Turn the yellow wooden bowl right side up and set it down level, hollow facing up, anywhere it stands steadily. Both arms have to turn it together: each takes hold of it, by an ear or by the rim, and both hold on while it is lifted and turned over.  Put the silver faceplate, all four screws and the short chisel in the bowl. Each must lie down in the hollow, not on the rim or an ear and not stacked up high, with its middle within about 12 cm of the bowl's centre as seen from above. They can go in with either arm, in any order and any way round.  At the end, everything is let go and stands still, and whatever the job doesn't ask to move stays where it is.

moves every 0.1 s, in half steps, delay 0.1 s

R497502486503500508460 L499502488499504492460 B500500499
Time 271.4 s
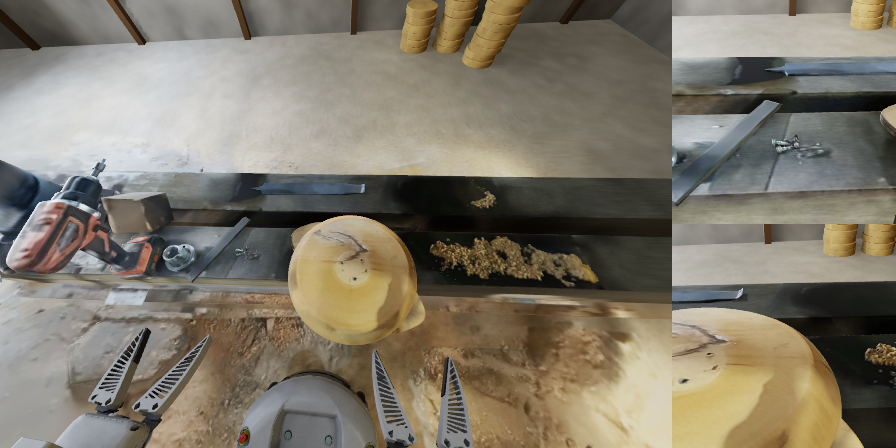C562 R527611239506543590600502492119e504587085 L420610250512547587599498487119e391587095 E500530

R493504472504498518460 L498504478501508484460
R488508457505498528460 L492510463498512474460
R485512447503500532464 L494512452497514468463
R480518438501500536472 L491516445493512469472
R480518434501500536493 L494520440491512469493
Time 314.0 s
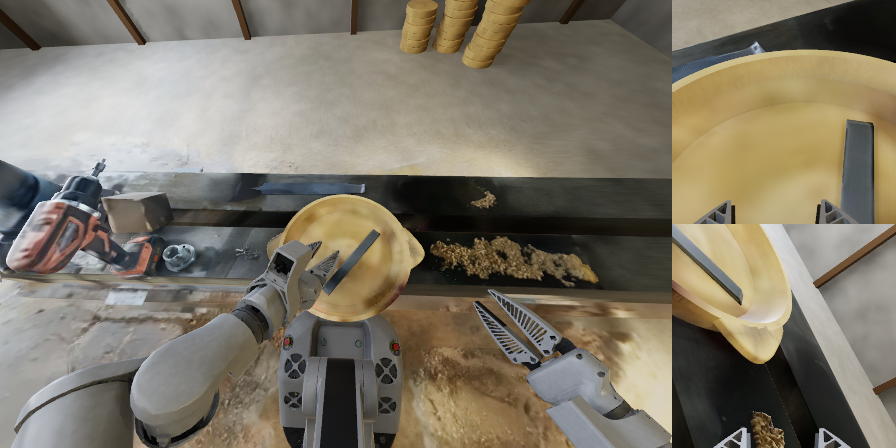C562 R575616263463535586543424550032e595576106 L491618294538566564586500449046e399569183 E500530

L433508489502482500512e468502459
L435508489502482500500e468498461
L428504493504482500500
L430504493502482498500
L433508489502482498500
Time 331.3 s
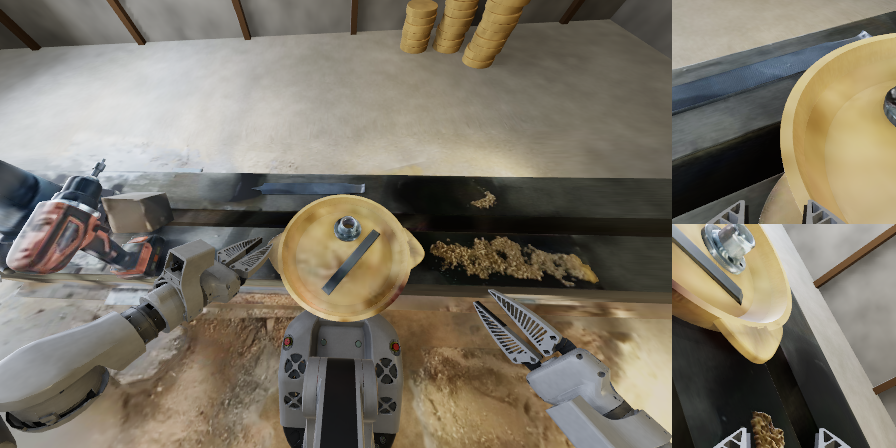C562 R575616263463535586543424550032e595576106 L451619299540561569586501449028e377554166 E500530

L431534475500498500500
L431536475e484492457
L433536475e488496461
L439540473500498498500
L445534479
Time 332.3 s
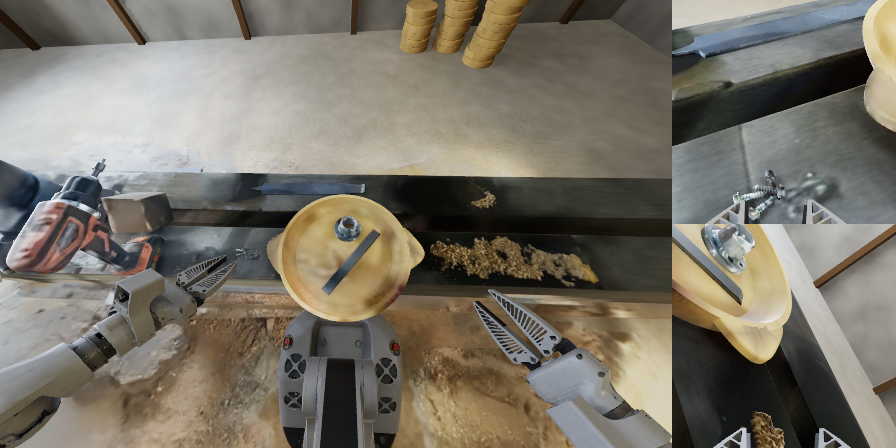C562 R575616263463535586543424550032e595576106 L426630291540559570587500450028e371549153 E500530

L480508495
L484508495
L486506497502498500500
L486506497
L486508495
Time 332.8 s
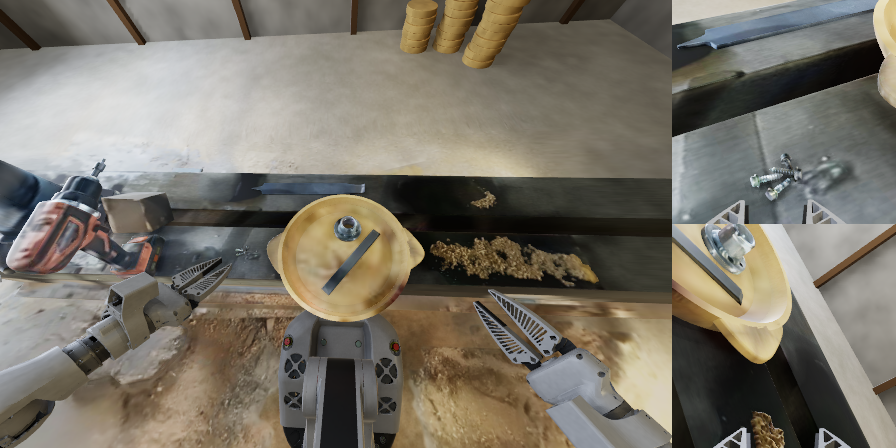C562 R575616263463535586543424550032e595576106 L422631290539559571587501451028e370549151 E500530

L490504496
L494502498
hold
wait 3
L504500510498500502500
L513500517494500502500
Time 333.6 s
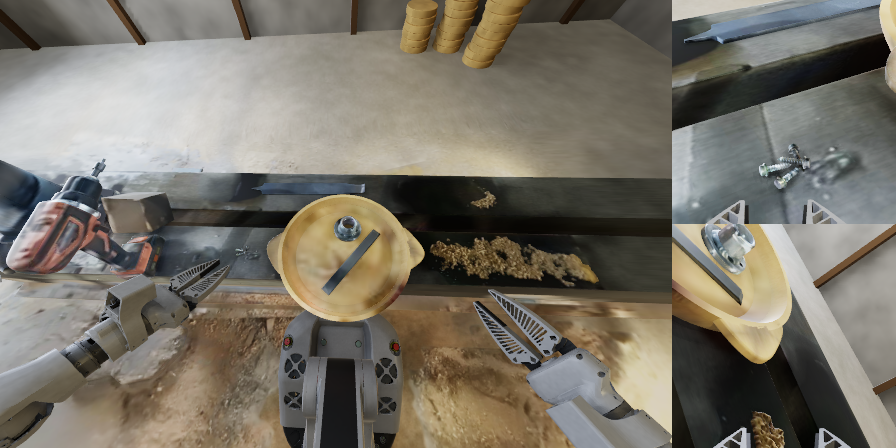C562 R575616263463535586543424550032e595576106 L420633290539559571587501451028e370549152 E500530

L520496533492500504500
L524492543492500504500
L524486549492500504500
L524484551492498504500
L526484551492498504500
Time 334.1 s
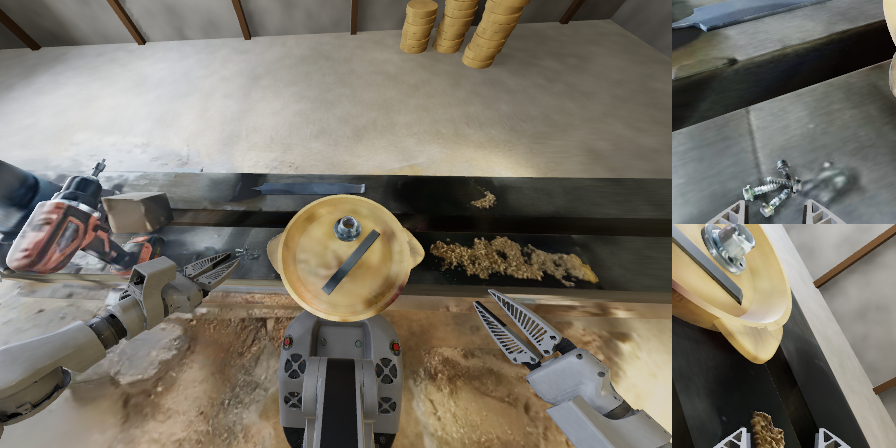C562 R575616263463535586543424550032e595576106 L426635296537566565587500451028e373550161 E500530

L528484551492500504500
L524492543494500504500
L520498537496500504500
L513508519
L506506510
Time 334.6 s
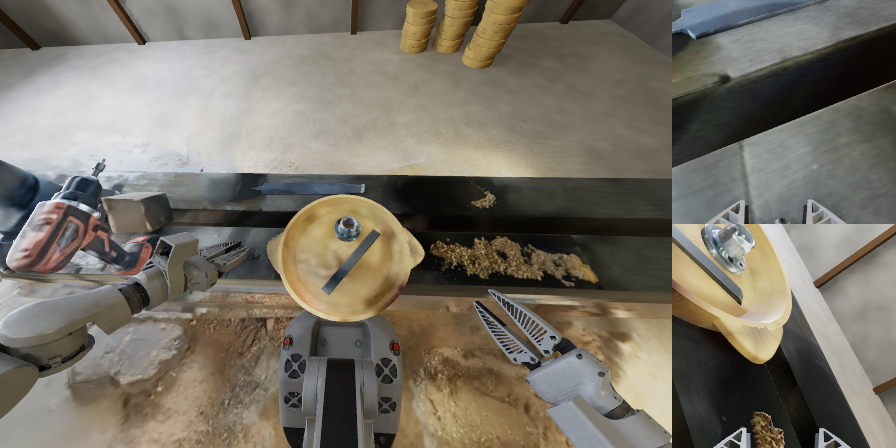C562 R575616263463535586543424550032e595576106 L431635305534572561587500451028e379552173 E500530

L502508502
L502506502
L502504502
L504502502
hold
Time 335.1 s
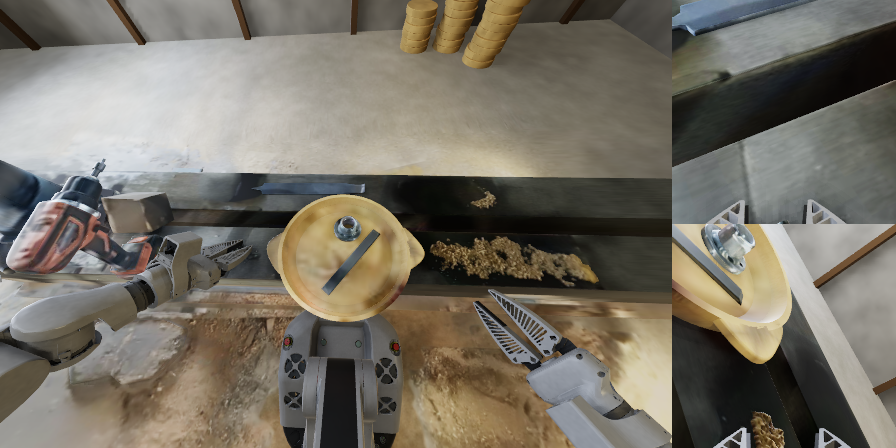C562 R575616263463535586543424550032e595576106 L431637305534572561587500451028e379553174 E500530

hold
L502500500500500500495
L502500500500500500495
L502500500500500500491
L502500500500500500491
L500500500500500500491
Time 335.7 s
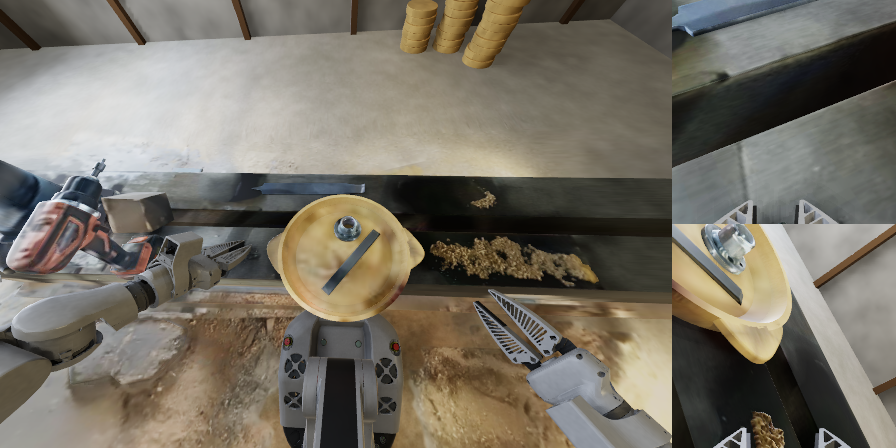C562 R575616263463535586543424550032e595576106 L431637305534572561587500451017e380553175 E500530

L500500500500500500494
L500498500500500500495
L500498500500500500495
L500498500500500500495
L500498500500500500495
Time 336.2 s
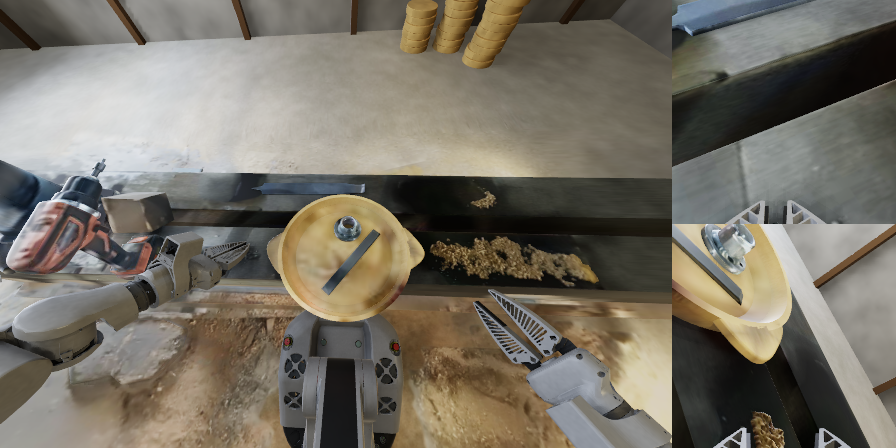C562 R575616263463535586543424550032e595576106 L431637305534572561587500451007e380553175 E500530

L500498500500500500506
L500498504
L500498508
L503498514
L503498520
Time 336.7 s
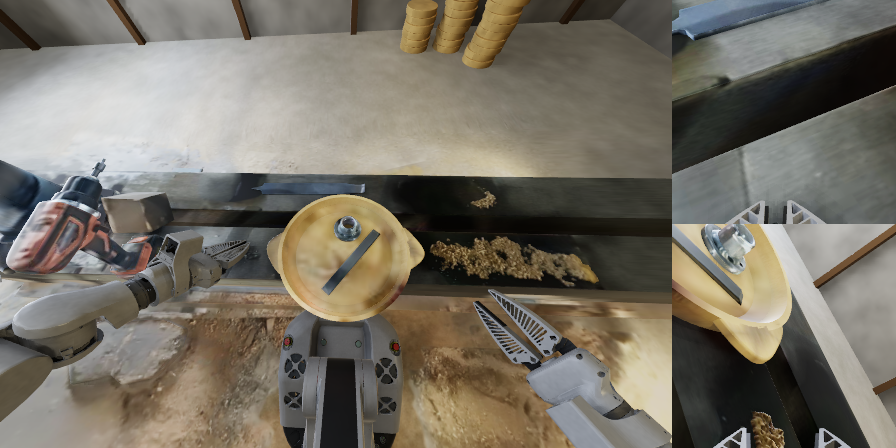C562 R575616263463535586543424550032e595576106 L431637307534572561587500451007e380552176 E500530

L503488520
L503480518
L503460514
L500442510
L502454506
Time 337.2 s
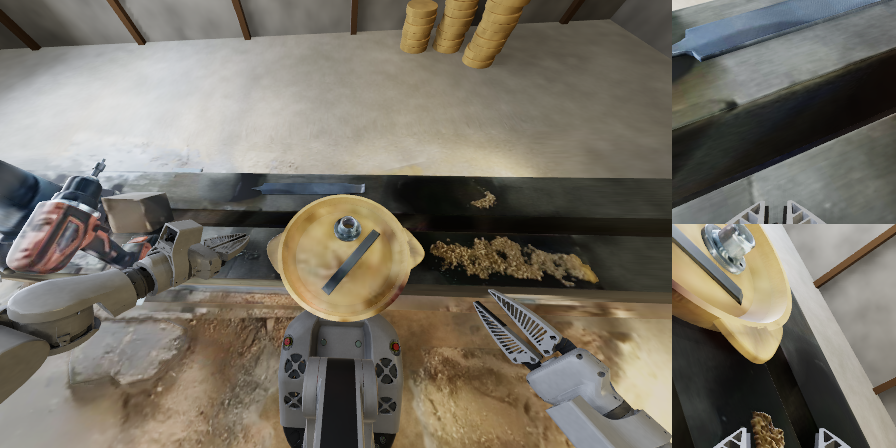C562 R575616263463535586543424550032e595576106 L432632310534572561587500451007e381551179 E500530

L500482502
hold
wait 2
L512484497
L524468495
L546462494
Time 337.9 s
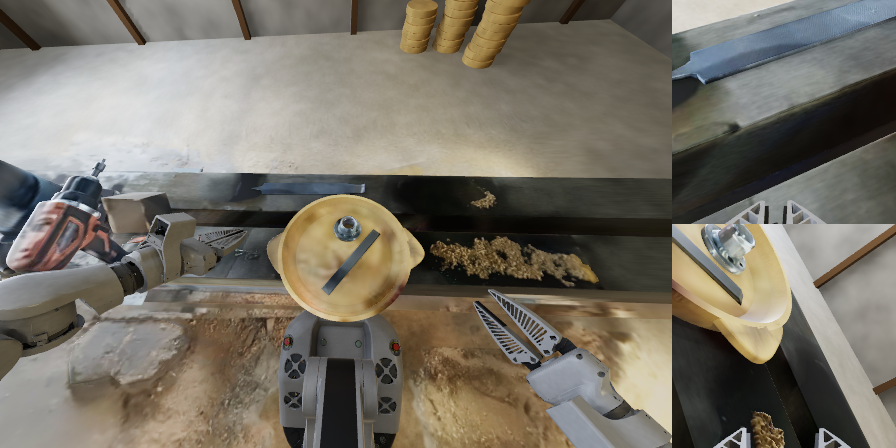C562 R575616263463535586543424550032e595576106 L433626311534572561587500451007e381550179 E500530

L564466491
L562474489
L564486489
L572496489
L573500486
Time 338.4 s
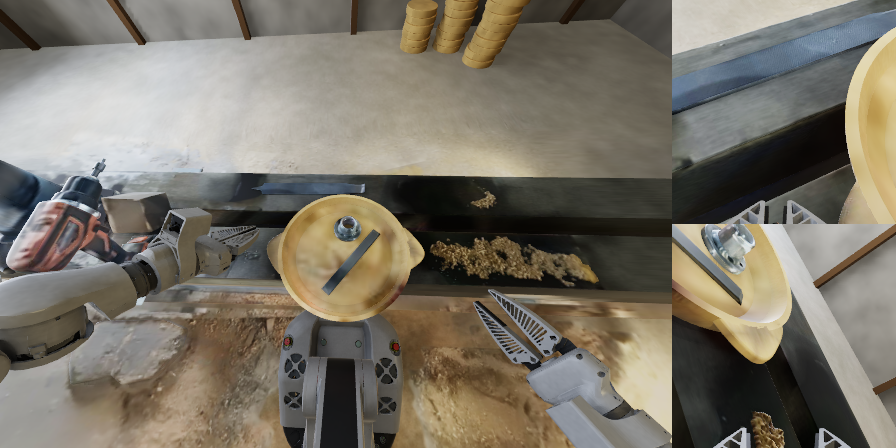C562 R575616263463535586543424550032e595576106 L446620309533572561587501451007e384553181 E500530

L573500486502500496500
L575500486
L575506482e525518515
L575502484e525512519
L572494493
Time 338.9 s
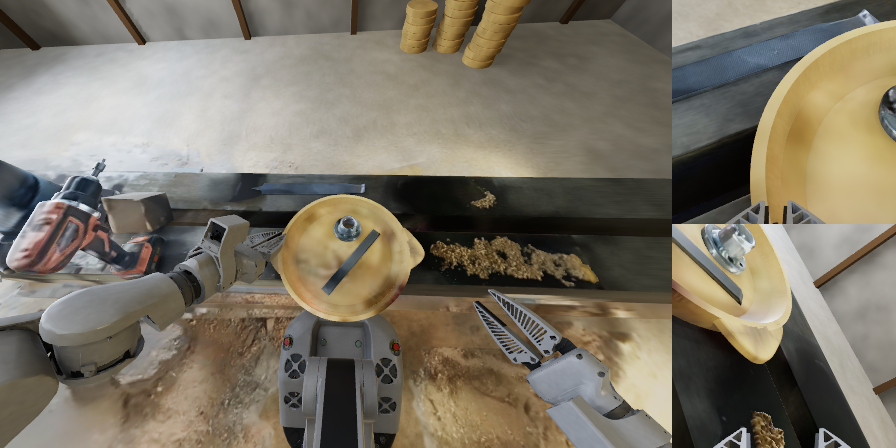C562 R575616263463535586543424550032e595576106 L463621305534571561587500452007e390560184 E500530

L572494491
L575498486
L577498486e533512520
L575498486e529506521
L566502495
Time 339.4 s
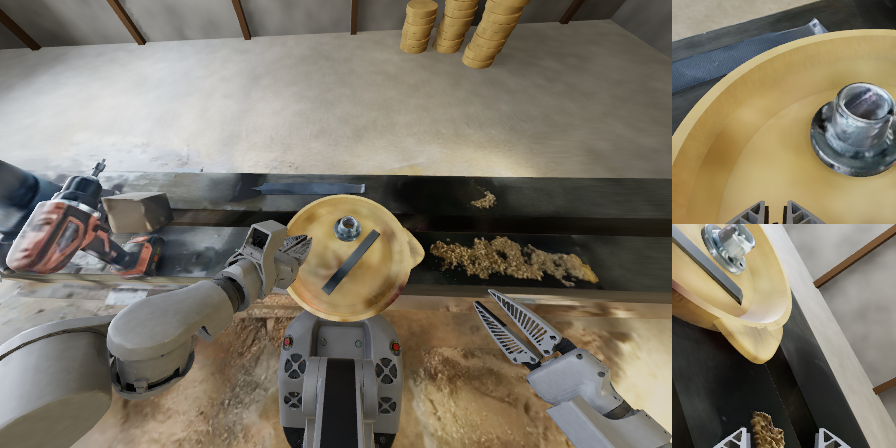C562 R575616263463535586543424550032e595576106 L481621302534572561587500451007e399564188 E500530

L566512495
L562518491
L534510498e510498508
L516520501e496492504
L502524506
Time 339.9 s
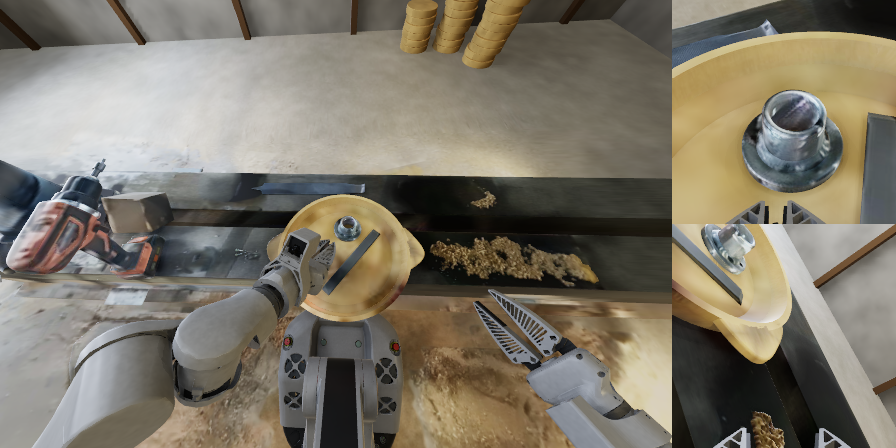C562 R575616263463535586543424550032e595576106 L494624300535571561587500451007e405566191 E500530

L504526504
L504524502
L504524500
L502516500
L502512500
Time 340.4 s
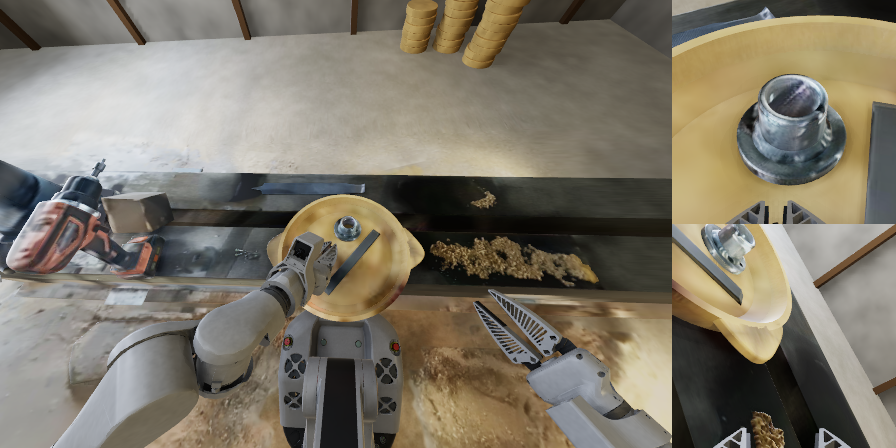C562 R575616263463535586543424550032e595576106 L495629301534571561587500451007e405566191 E500530

L500514500
L500516500
L500516500
L498516500
L498510500502500500514
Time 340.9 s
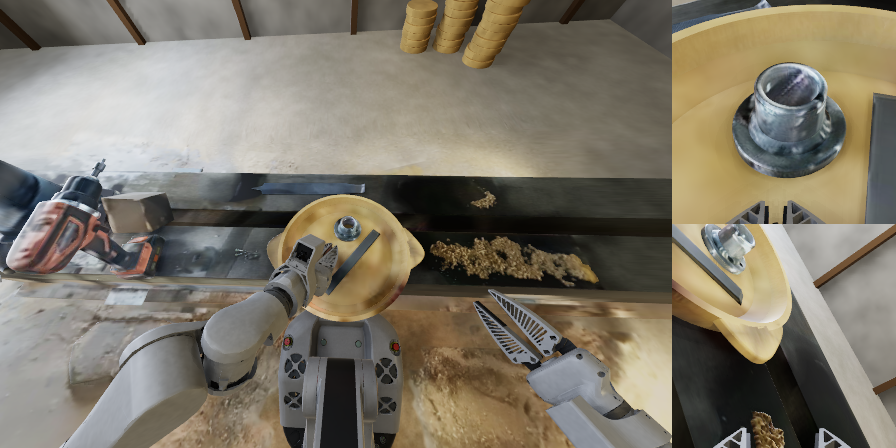C562 R575616263463535586543424550032e595576106 L495632301535571561587500451007e405567191 E500530

L498506500502500500514
L500502500500500500510
hold
hold
hold
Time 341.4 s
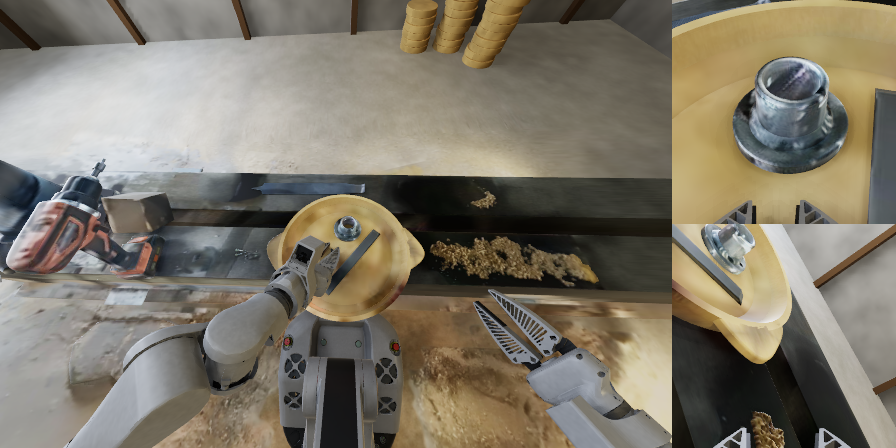C562 R575616263463535586543424550032e595576106 L495633301535571562587500451020e404567190 E500530

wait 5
L492474498504500498500
L484448497506500498500
L457436490508500496500
L435436485508500496500
L423466482506500498496
L425494480
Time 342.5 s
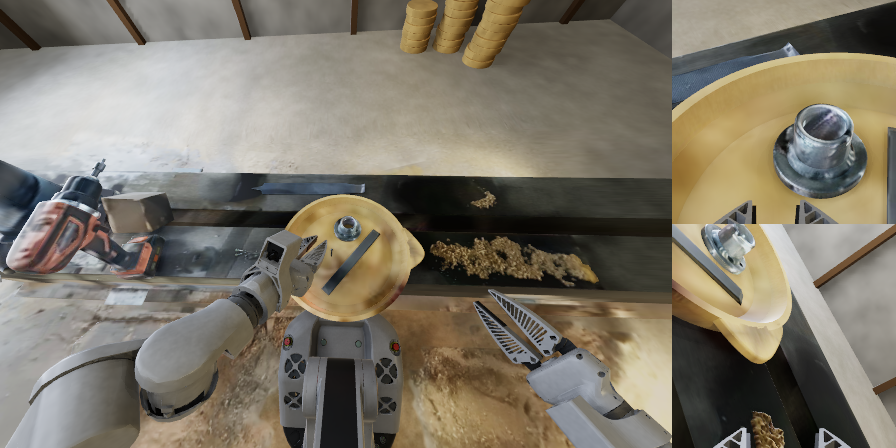C562 R575616263463535586543424550032e595576106 L485619300537565566587500451019e396565185 E500530

L429506481
L429504485502500500500
L427504483
L427506483
L427506483502500500500
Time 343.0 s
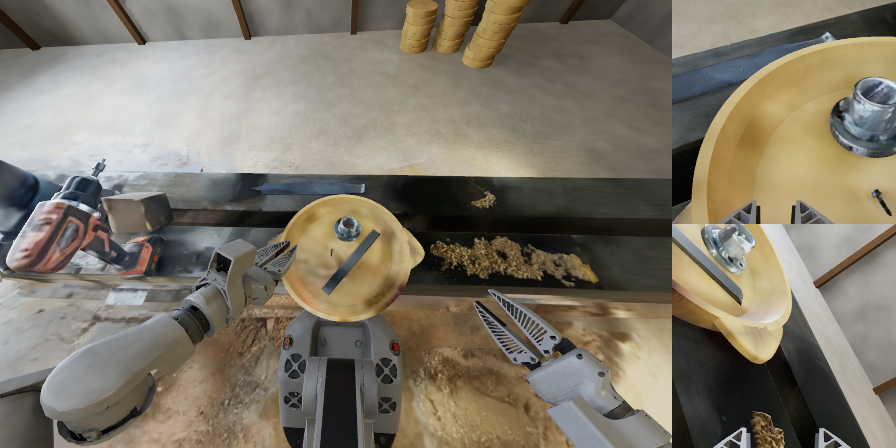C562 R575616263463535586543424550032e595576106 L468618297537564567587500451016e383559174 E500530

L427506483
L427508483502500500500
L427508485
L425512484502500500500e474476453
L427512485e478478455
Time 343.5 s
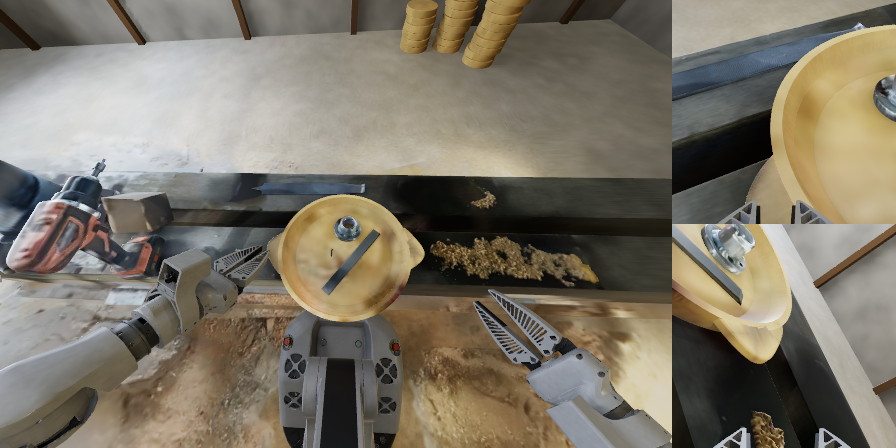C562 R575616263463535586543424550033e595576106 L450618294538562568587500451016e374551164 E500530

L431528479500500500500
L431534481502500500500
L431536483
L439540483502500500500
L447536489
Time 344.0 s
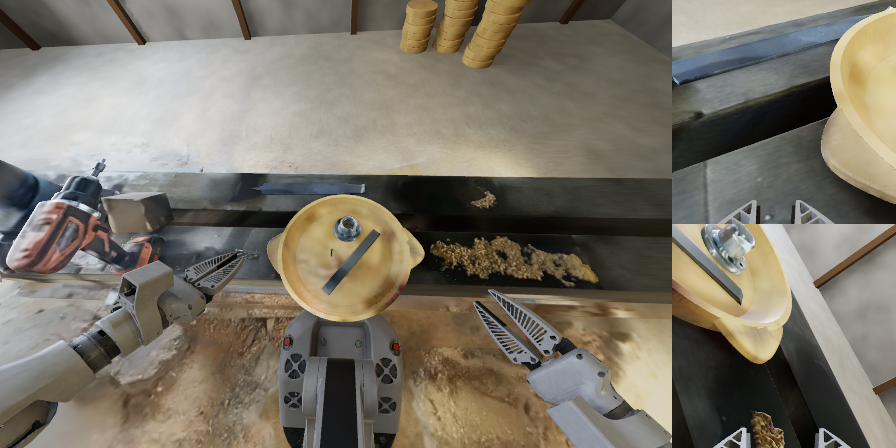C562 R575616263463535586543424550033e595576106 L434623291539561569587500451016e370546155 E500530

L457536488
L466526492502500498500
L476516495e501512486
L482514495
L486514495
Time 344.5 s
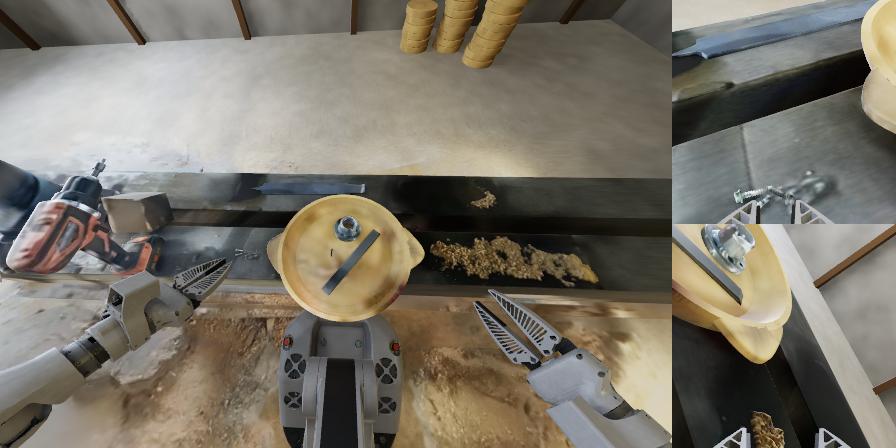C562 R575616263463535586543424550033e595576106 L425629290540559570587500451016e370546152 E500530

L486512497
L488508499
L490508496
L488508497
L488508499
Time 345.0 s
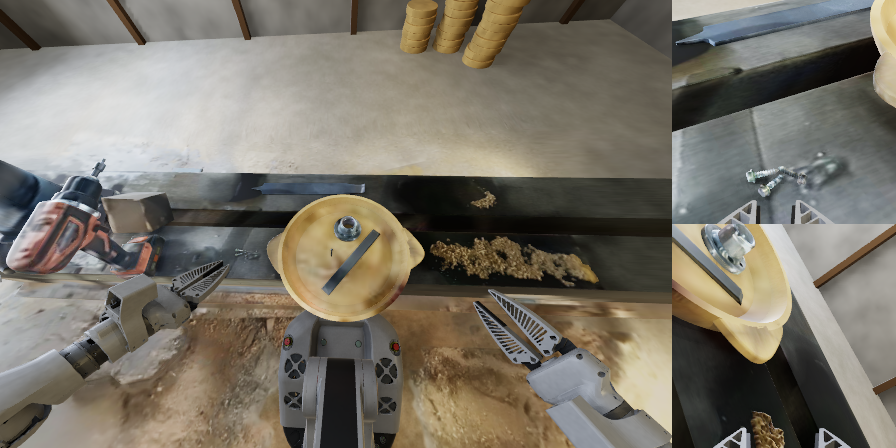C562 R575616263463535586543424550033e595576106 L422631289540559570587500451016e370547151 E500530

L490506498
L496502498
hold
hold
hold
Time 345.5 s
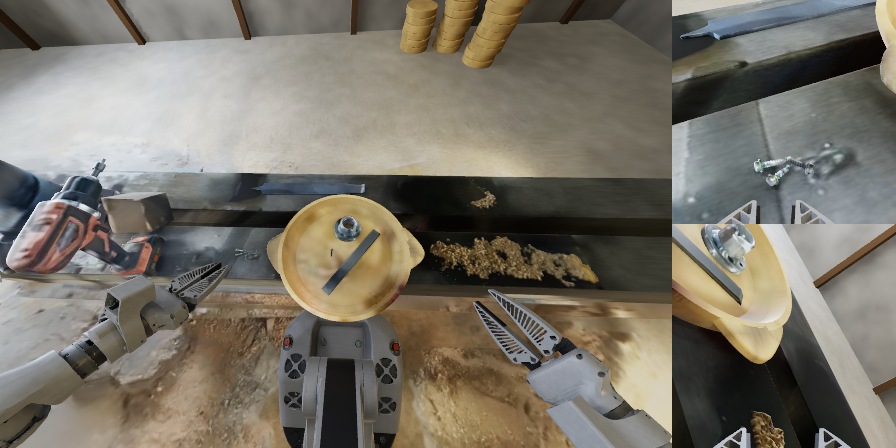C562 R575616263463535586543424550033e595576106 L420632289540559570587500451016e370547151 E500530

L507500512504500500505
L513500523504500500505
L520496539
L518492551
L518496549
L516500543
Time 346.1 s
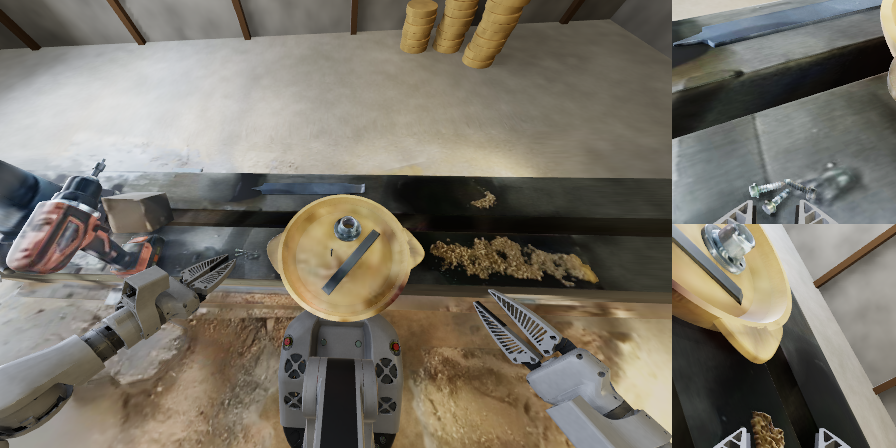C562 R575616263463535586543424550033e595576106 L424634295540559571587501451020e372551156 E500530

L509506526
L505510514
L502510504
L502506502
hold
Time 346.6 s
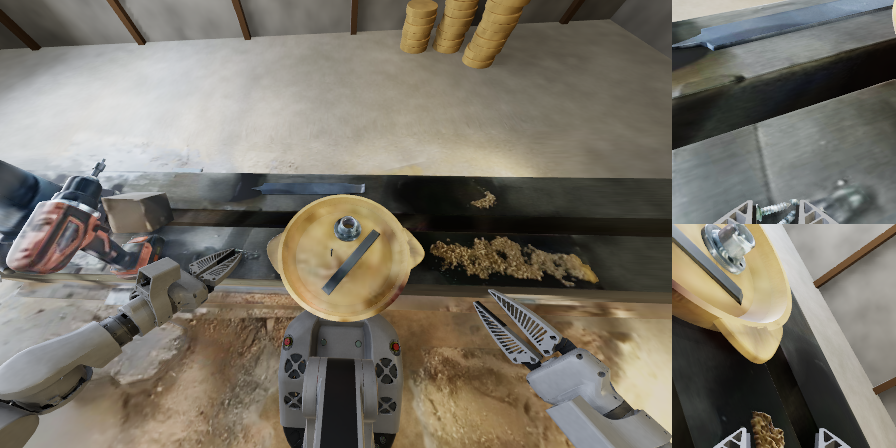C562 R575616263463535586543424550033e595576106 L426636299540558571587501451020e374554160 E500530

L502502502
hold
hold
L502498502502500500495
L502498502502500500495
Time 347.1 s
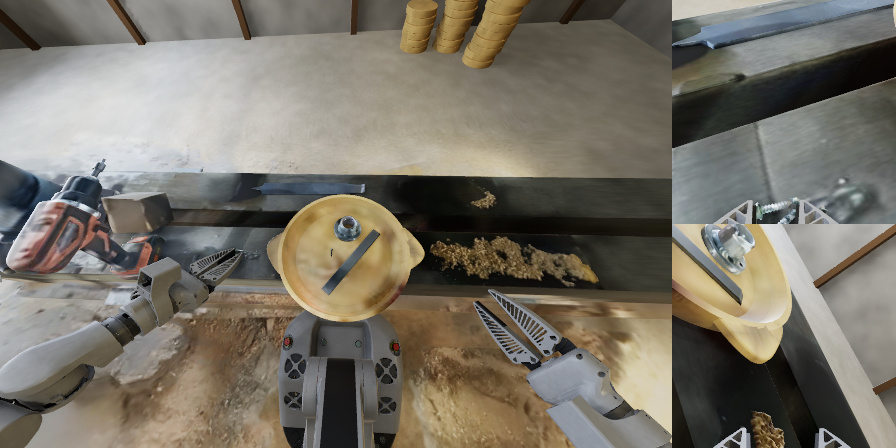C562 R575616263463535586543424550033e595576106 L426637299540558571587501451019e375555160 E500530

L500500500500500500492
L500502498500500500494
L500502498500500500495
L498502498500500500495
L498502498500500500495
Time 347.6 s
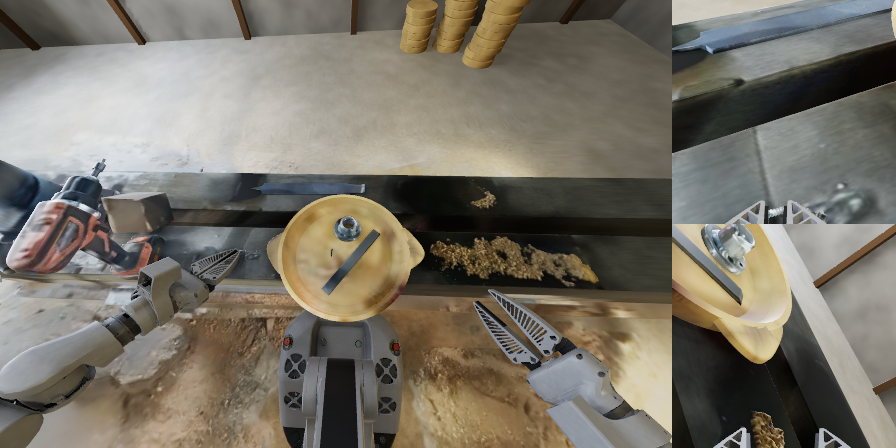C562 R575616263463535586543424550033e595576106 L426636300540558571587501451007e375555160 E500530

L500502498500500500495
L500502498498500500506
L498494498
L498486498
L502460498
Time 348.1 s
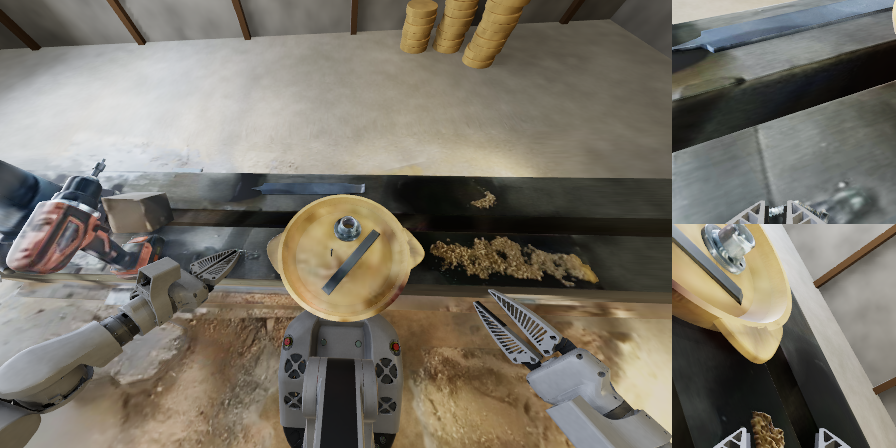C562 R575616263463535586543424550033e595576106 L426636300540558571587501451007e374554160 E500530

L502442498
L500462496
L500492494
L502504494
hold
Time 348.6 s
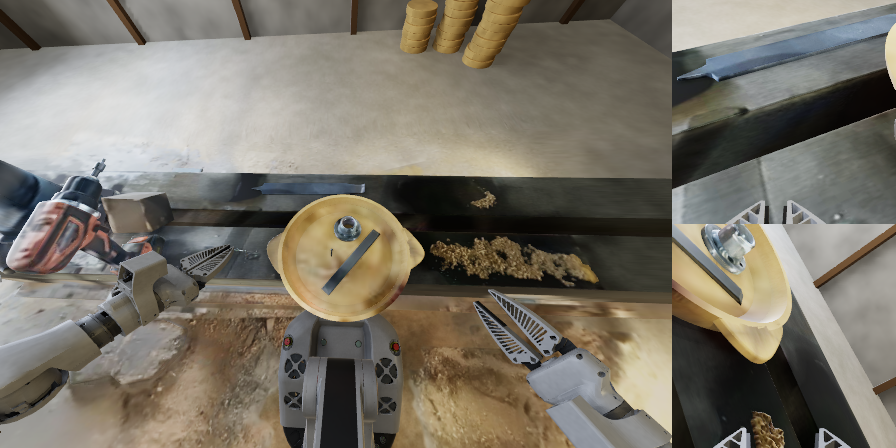C562 R575616263463535586543424550033e595576106 L426627300540558571587501451007e373550159 E500530

hold
hold
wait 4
L508484502
L518468503
L540460506502498500500
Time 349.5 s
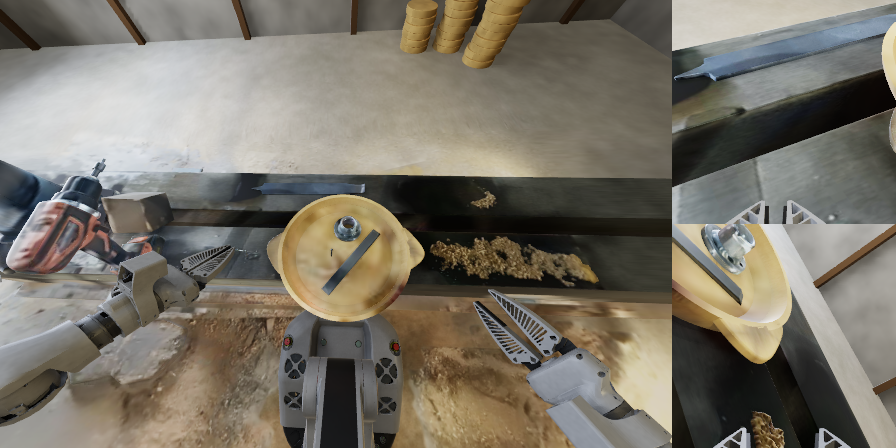C562 R575616263463535586543424550033e595576106 L427626299540558571587500451007e373550159 E500530

L559460509502496500500
L556470505
L562482507500498500500
L570492509500496500500
L573490511502496498500
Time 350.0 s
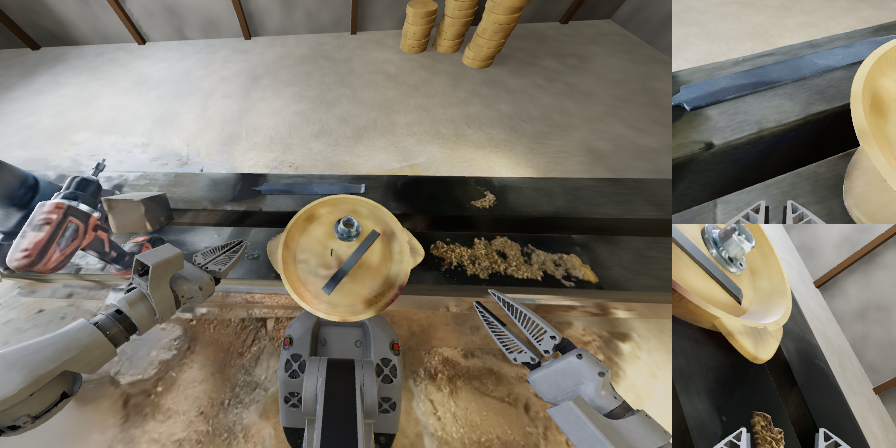C562 R575616263463535586543424550033e595576106 L439621300537559572589501454007e375553161 E500530

L571490513502496498500
L575492510502496498500
L573490511502496498500
L573490511500496498500e543546528
L577492512500496500500
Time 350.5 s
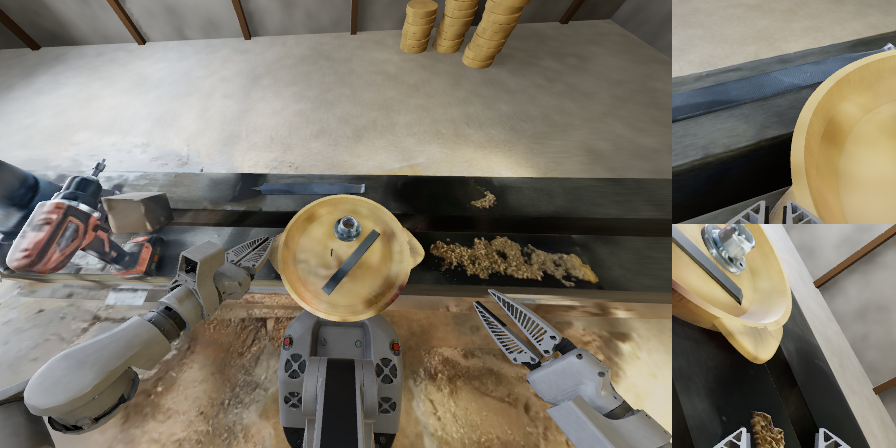C562 R575616263463535586543424550033e595576106 L455620302534558574591501458007e382562167 E500530

L573492513502496500500
L571490513502496498500
L573490513502494498500
L569492513
L567504513502496500500
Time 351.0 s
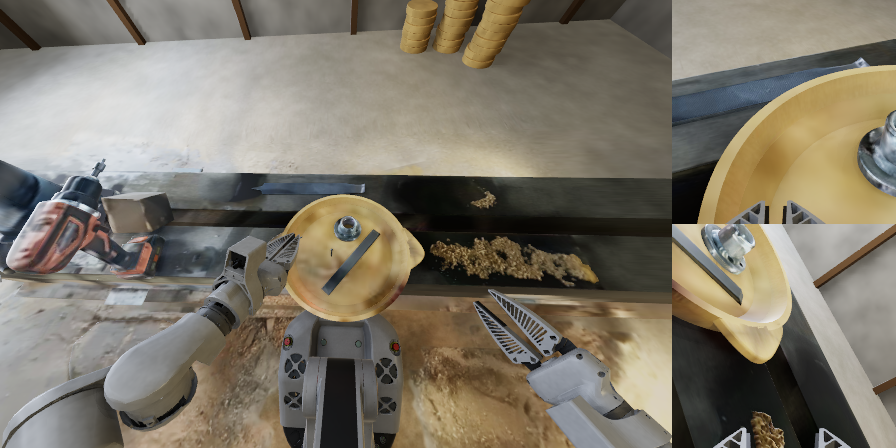C562 R575616263463535586543424550033e595576106 L473620304531558575592500462004e394571174 E500530

L561514513502494500500
L557516511
L533504510502498500496
L500500500500500500500
L500500500
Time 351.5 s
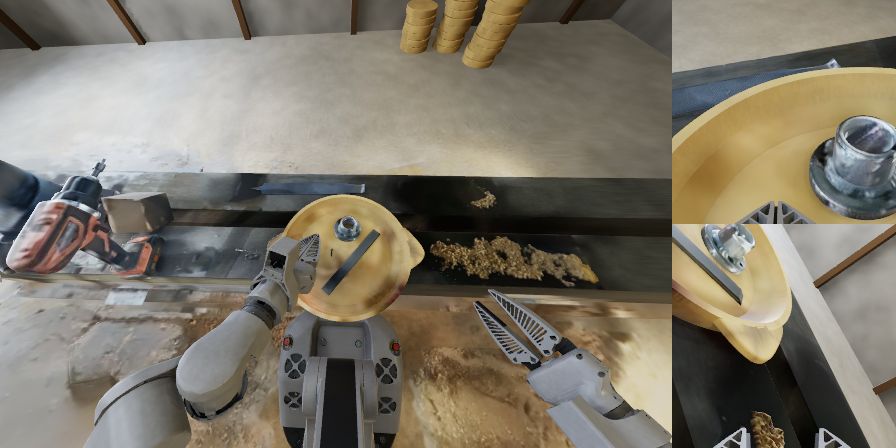C562 R575616263463535586543424550033e595576106 L484624306529558576593500464000e403576179 E500530

L504504500
L508502500
L500498502500500500506
hold
hold
L500498502
L500498502
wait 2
L484482495500498500514
L465468490500496500505
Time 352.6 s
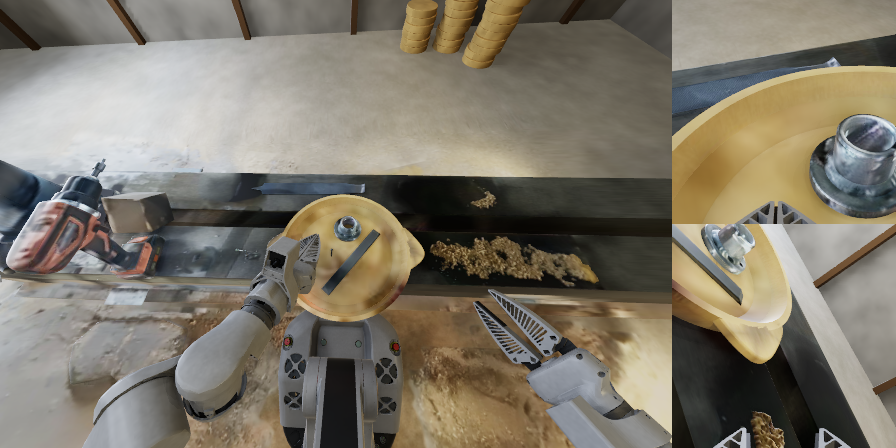C562 R575616263463535586543424550033e595576106 L484623306529559576593500464002e402576178 E500530

L445476481500494502500
L435492475498492502500
L441500475498490502505
L441504473498490500520
L437506471496490500520
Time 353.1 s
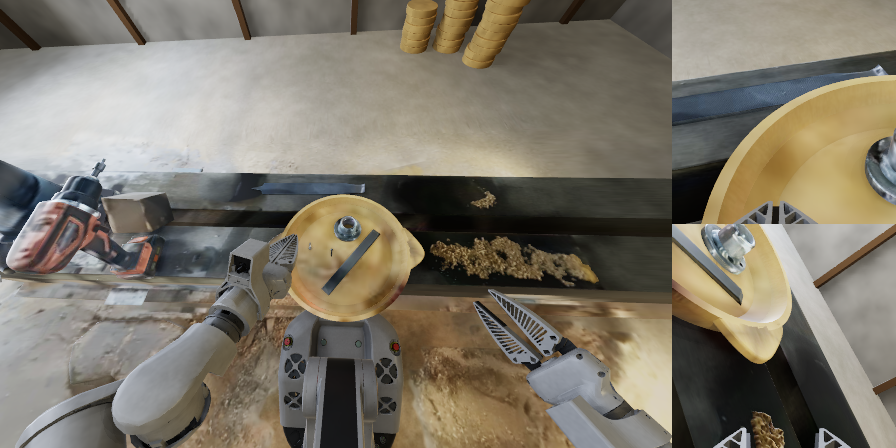C562 R575616263463535586543424550033e595576106 L470618302523559578596500471004e397576172 E500530

L439510473496490502512
L441510473498490502500
L437508473498490500500
L441508475496490500500
L441516475494490500500
